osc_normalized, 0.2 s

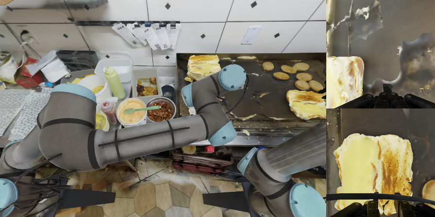R 457 -851 75, 2 8 -100, 100 -8 1, 30. L 490 -298 65, 56 -16 -81, -82 1 -57, 0. Camera 15 -45 594, 55 1 -83, 1 -100 0

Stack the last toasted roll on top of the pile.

[-0.053, -0.106, -0.007, 0.008, 0.005, -0.001, 0.32, -0.034, -0.024, -0.020, 0.000, 0.000, 0.000, 1.00]
